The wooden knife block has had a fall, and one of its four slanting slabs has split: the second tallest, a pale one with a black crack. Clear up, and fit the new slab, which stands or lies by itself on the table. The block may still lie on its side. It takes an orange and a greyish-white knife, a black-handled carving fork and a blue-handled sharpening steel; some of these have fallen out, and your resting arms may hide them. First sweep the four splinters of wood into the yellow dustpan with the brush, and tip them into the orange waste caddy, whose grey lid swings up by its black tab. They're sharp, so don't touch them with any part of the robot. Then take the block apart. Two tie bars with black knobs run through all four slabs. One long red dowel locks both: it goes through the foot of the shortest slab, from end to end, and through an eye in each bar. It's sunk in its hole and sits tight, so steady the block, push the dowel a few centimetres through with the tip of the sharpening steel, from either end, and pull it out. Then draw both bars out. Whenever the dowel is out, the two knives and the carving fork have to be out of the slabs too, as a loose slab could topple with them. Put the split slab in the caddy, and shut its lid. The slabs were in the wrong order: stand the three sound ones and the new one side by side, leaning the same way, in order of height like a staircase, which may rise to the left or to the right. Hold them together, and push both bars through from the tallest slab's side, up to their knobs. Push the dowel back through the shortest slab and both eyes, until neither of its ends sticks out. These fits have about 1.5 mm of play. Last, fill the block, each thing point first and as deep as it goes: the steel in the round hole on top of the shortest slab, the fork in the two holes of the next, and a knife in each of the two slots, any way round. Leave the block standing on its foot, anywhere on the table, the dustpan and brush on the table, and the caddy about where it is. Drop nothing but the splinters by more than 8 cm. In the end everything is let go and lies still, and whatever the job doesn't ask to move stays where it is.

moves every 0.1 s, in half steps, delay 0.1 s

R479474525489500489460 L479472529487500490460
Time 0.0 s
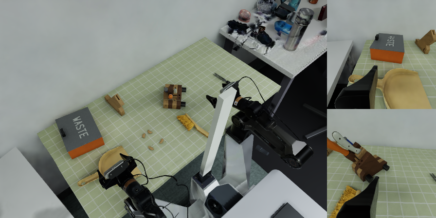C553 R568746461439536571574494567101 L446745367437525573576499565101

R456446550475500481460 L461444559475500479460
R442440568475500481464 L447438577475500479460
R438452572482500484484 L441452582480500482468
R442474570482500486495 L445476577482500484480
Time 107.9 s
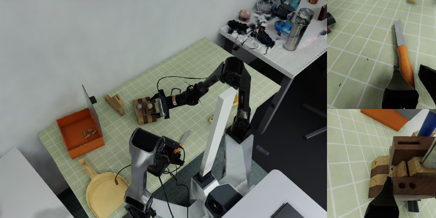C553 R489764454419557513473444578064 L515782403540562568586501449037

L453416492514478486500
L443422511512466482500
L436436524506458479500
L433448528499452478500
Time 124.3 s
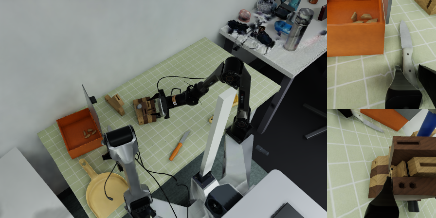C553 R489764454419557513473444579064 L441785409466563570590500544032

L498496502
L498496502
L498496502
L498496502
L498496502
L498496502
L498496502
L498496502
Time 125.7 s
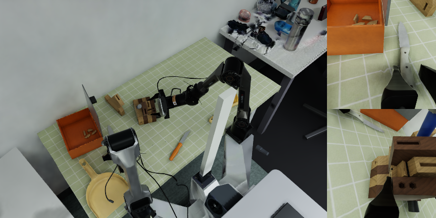C553 R489764454419557513473444579064 L442781406466562570590500544038

L491448475512472484500
L480456488513464476500
L476462501514462470500
L475458511514460468500
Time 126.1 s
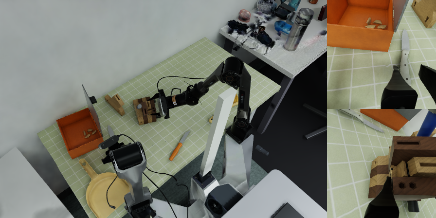C553 R489764454419557513473444579064 L441774402461561569582490556038

L478454519516462466500
L483452522515464462500
L493448529517468458500
L500446534517472458500
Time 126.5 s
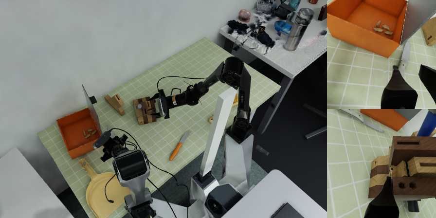C553 R489764454419557513473444579064 L438768404459563565566471569038

L509438537519476455500
L515434540518480453500
L527428543518486451500
L536424546520490449500
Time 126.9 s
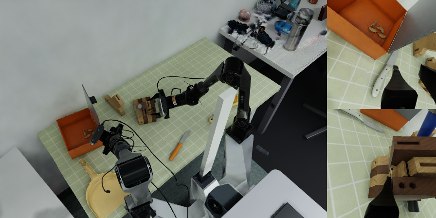C553 R489764454419557513473444579064 L440760410465566566547451574038

L544420545518494449500
L550416544518496449500
L558414543518502449500
L563414541518506449500
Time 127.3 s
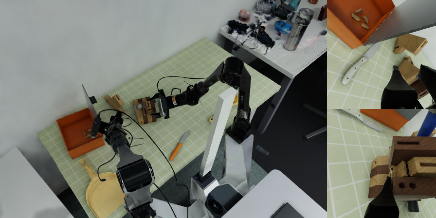C553 R489764454419557513473444579064 L446750417480568571528435570038

L567414540516510450500
L571414538516514450500
L571420534514516450500
L570428532512516448500
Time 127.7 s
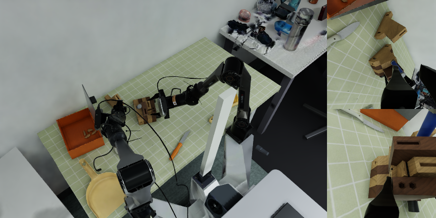C553 R489764454419557513473444579064 L456738424501564577511424564038

L566442532508518449500
L564450530506518447500
L556466529504518447500
L548476530502516447500
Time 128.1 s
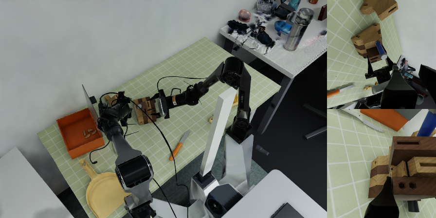C553 R489764454419557513473444579064 L466730429523558578494421561038

L536496530500512448500
L526510531498510448500
L512536529494504450500
L501550526491500457500
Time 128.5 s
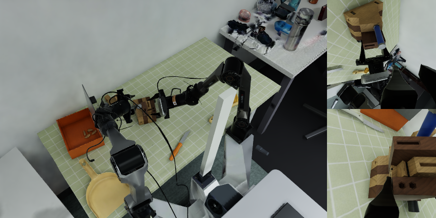C553 R489764454419557513473444579064 L471733434541551575473428564038

L498544518492500467500
L499542510493498477500
L502534504496500482500
L502530502496500486500
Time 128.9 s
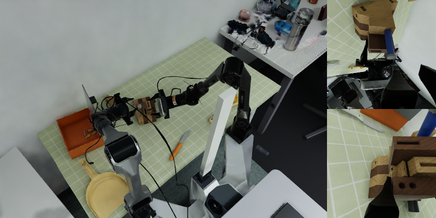C553 R489764454419557513473444579064 L470742436547549573460438568038

L500526502497500488500
L502518502499500490500
L504512500499500492500
L504510502501500494500
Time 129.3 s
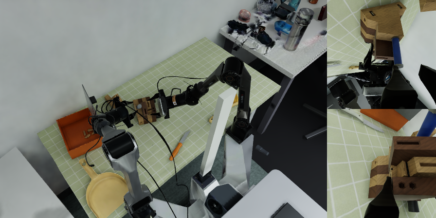C553 R489764454419557513473444579064 L470748436548550572455443569038

L502510502501500494500
L500510502501500494500
L498510502499500494500
L500504502
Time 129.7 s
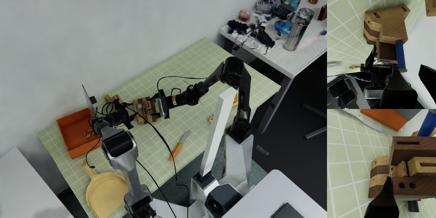C553 R489764454419557513473444579064 L470751436548550571453446570038

L502498504
L502494504
L502492504
L504492502
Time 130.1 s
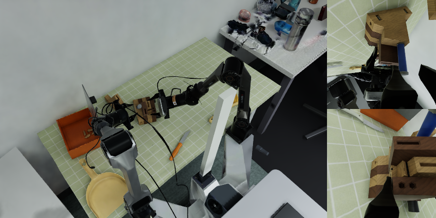C553 R489764454419557513473444579064 L469752436549551571453447570038

L504492503
L504492503
L502492502
L502492502
L502492504
L504492503
L504490503
L504490503
L504492503
L512498515506502497500
L519504524506502497500
L522508530506502497500
L521504526506504497500
L519498524508504497500
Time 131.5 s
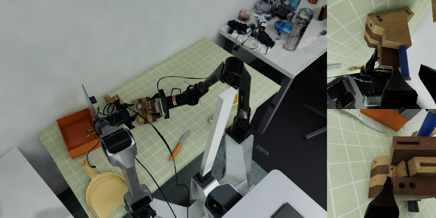C553 R489764454419557513473444579064 L471754438549551571452448570038

L515494522508504499500
L515494522508502499500
L517494522506502499500
L517494522506502499500
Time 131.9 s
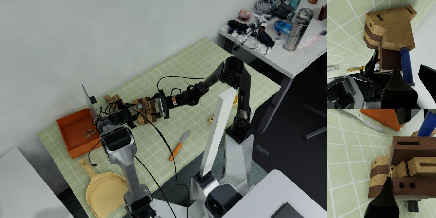C553 R489764454419557513473444579064 L472756440549550571451448570038

L515492522506504499500
L512490517506504499500
L510488513506504499500
L509486509506502499500
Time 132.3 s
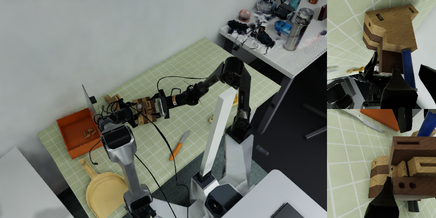C553 R489764454419557513473444579064 L473757442549550571452448570038

L507486509506502499500
L507486509506502499500
L507486507506504499500
L509486507506504499500
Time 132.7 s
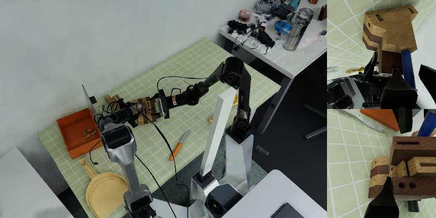C553 R489764454419557513473444579064 L473757443548551571452448570038

L509486507508504499500
L509486507508504499500
L509486507506504499500
L509486505506504497500
L509488505506504497500
L509488505506504497500
L509488505506504497470
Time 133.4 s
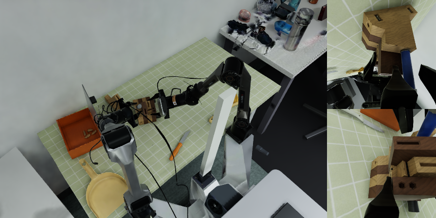C553 R489764454419557513473444579064 L473757443548550572452447570038

L509486505506504497470
L509486505506504497484
L510490503504504498500
L512490503504504498500
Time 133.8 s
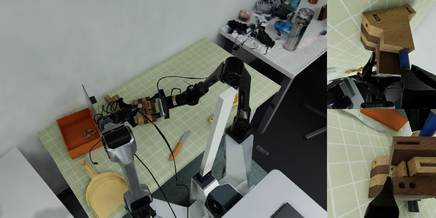C553 R489764454419557513473444578064 L473757443548550572451447569008

L512490503504504498500
L512490503504504498500
L512490503504504498500
L512490503504504498500
L510490503
L510492503
L510492501
L510492501
L510492501
L510492501
L510492501
L510492501
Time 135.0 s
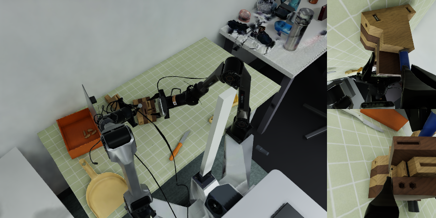C553 R489764454419557513473444579064 L473757443548549572451446569008

L510492501
L508494501
L508494501
L508494501
L508494501
L508494501
L508494501
L508494501
L508494499
L508494499
L506494499
L506494499502504500526
L508494499502504500526
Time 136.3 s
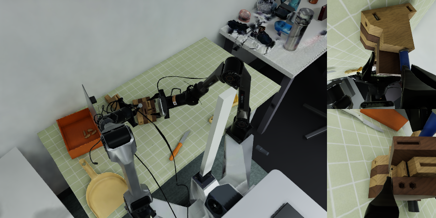C553 R489764454419557513473444579064 L474756444549549572452446569014

L498498500500500502514
L478508501497492504500
L470512502497490506500
L470512502497490506500
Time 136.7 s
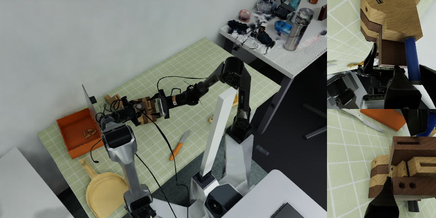C553 R489764454419557513473444579064 L478754443554546570454446571033

L470512502497490506500
L470512502497490506500
L470512502497490506500
L470512502497490506500
L478510501497492504500
L484508498498494504500
L488506497
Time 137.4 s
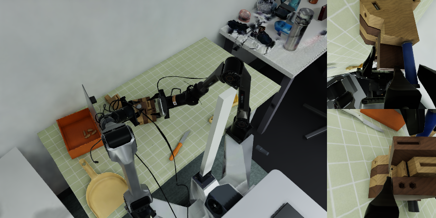C553 R489764454419557513473444579064 L476755444552547571453446570033

L490506497
L490504497
L492506497
L492504497
L492504497
L492506497
L492504497
L492504497
L492506497
L492506497
L492506497495506509500
L492506497492516517500
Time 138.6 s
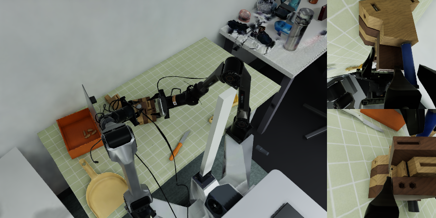C553 R489764454419557513473444579064 L476755444551547572453445570033

L494506497492514515500
L495512495493508509500
L497514494494502503500
L497512494
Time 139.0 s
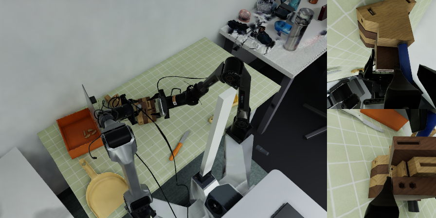C553 R489764454419557513473444579064 L475754444552552568461443573033

L495512495
L495512495
L495512495
L495512495
L495512495
L495512495
L498510496
L498508496
L498506498
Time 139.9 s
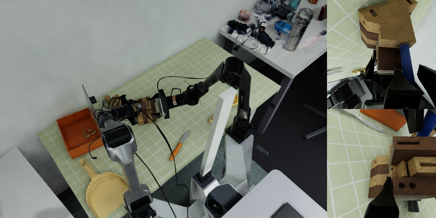C553 R489764454419557513473444579064 L475755444552553567462444573033

L498504498
hold
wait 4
L498502498498500500475
L500502500498500500475
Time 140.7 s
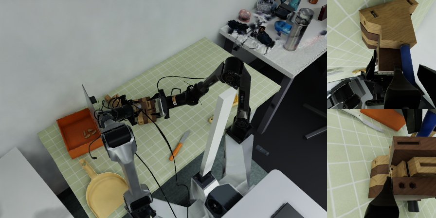C553 R489764454419557513473444579064 L475756444552553567462444574027

L500502500500500500488
L500500500500500500492
L500500500500500500492
L500500500500500500492
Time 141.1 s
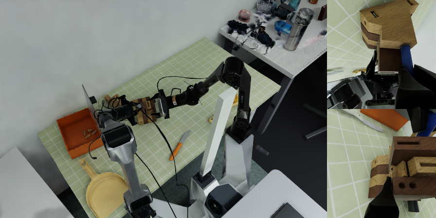C553 R489764454419557513473444579064 L475756444552553567462444574017

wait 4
L504478485
L508456469
L511438456
L514424452
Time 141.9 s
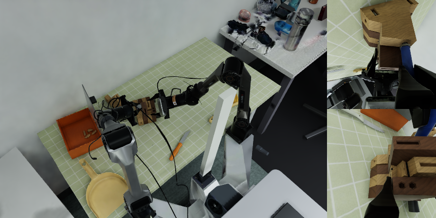C553 R489764454419557513473444578064 L475753441552554566462445574017

L514422452
L514422452
L513428456
L514436462
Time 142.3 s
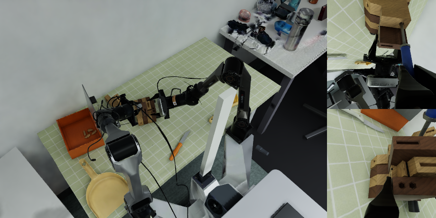C553 R489764454419557513473444578064 L477742434552554566462445574017

L511450471
L508460479
L506472487
L505480493
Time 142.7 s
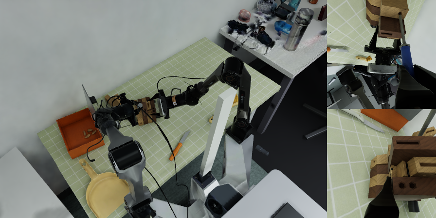C553 R489764454419557513473444578064 L478736430552554566462446575017

L511482478510502515490
L517480462518504528490
L518492453521506542490
L519504455524508547490
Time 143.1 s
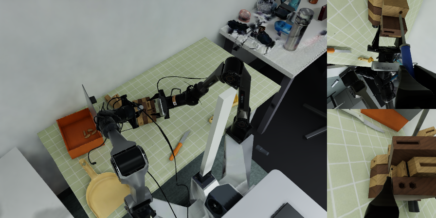C553 R489764454419557513473444578064 L479736425548556567466441573017

L515520458520508552490
L511530460518508552490
L505538461516508552490
L499544462515508555490
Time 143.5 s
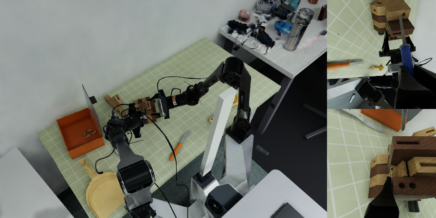C553 R489764454419557513473444578064 L482741417537561570487429569017

L495550460513508555490
L491554459511508555490
L485556460509510555490
L483558460507510556490
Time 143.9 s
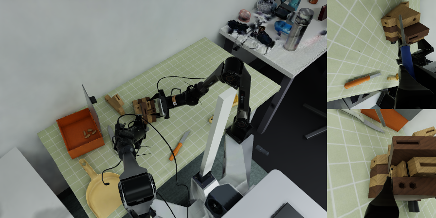C553 R489764454419557513473444578064 L481752410523568570510427567017

L479556460505512556490
L477556460503512554490
L473552461503514554490
L471548463502516552490
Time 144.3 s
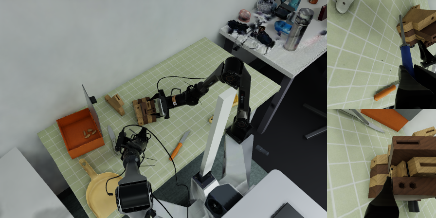C553 R489764454419557513473444578064 L478763401509573567534434567017

L472542465502518552490
L472538469500518552490
L473534473500520552490
L473532477500520552490
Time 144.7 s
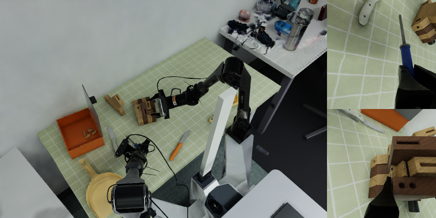C553 R489764454419557513473444578064 L474772394496576565557448564017

L476528483498522551490
L478524487498522549490
L483518496500526548490
L488514501500526546490
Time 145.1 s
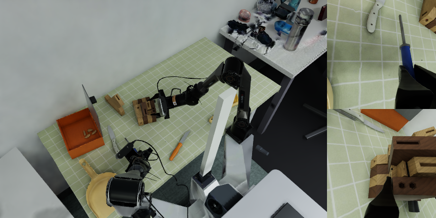C553 R489764454419557513473444578064 L471777390485575565576466556017

L500508514501530544490
L509504523503532544490
L531506541505534540490
L546508551504532536490
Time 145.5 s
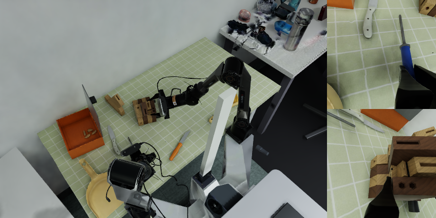C553 R489764454419557513473444578064 L472781392479573565591490541017

L545504551507526525490
L542502549508516515490
L537502542507510507490
L535502538506506503490
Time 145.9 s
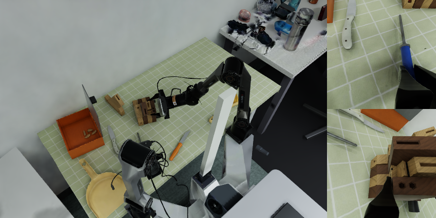C553 R489764454419557513473444578064 L479783398480571567596500529017

L519502538506502501490
L506500535506500501490
L498498534508500501490
L498496531508500501490
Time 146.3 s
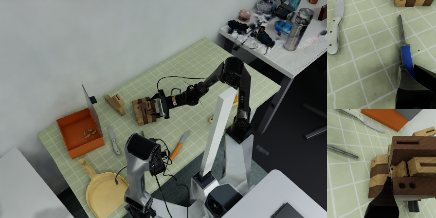C553 R489764454419557513473444578064 L481785401480572567596501528017

L497494529506500499490
L497494527
L497494527
L497494527
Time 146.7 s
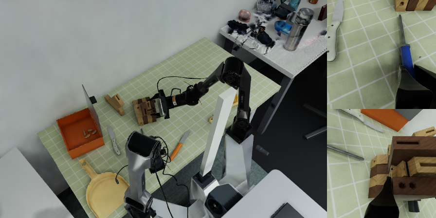C553 R489764454419557513473444578064 L480785405480571568596500528017

L498494520
L502494514
L503496512
L503496510
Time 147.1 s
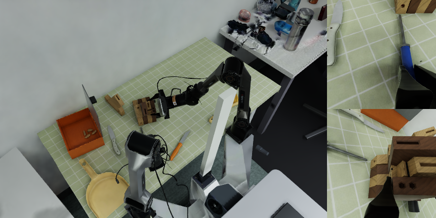C553 R489764454419557513473444578064 L480785406480571568596499529017

L501494510
L501494508
L501496508
L501496508
L503494508
L503494508
L501496508
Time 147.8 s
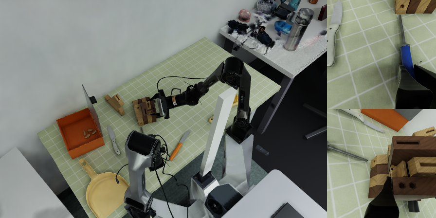C553 R489764454419557513473444578064 L480785407481571568596499528017

L501496508
L501494508
L501494508
L501496508
L501494512506500503490
L504492518508500503490
L503490522511500505490
L505490524511500505490
L504488520510500503490
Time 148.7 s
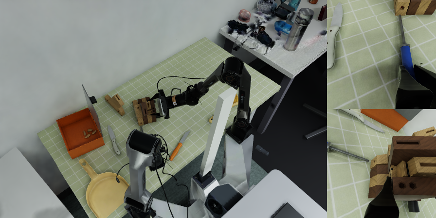C553 R489764454419557513473444578064 L480785408479570569596501528017

L504488516508500501490
L504488514508500501490
L501488512508498501490
L501488512508498501490
L502488514508500501490
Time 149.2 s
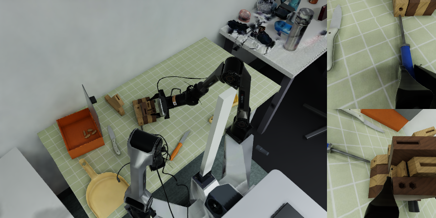C553 R489764454419557513473444578064 L480785408479569569596502527017

L501488512508498501490
L501488512508498501490
L501488512508498499490
L501488512508498499490
L499488512508498501490
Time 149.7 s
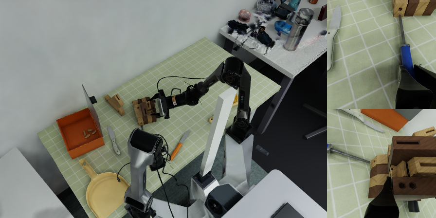C553 R489764454419557513473444578064 L480785408479569570596501528017

L499488512506498501490
L499488512506500501490
L502486516508498501490
L502484518510498499490
L502484516510498499490
L502484514508498501490
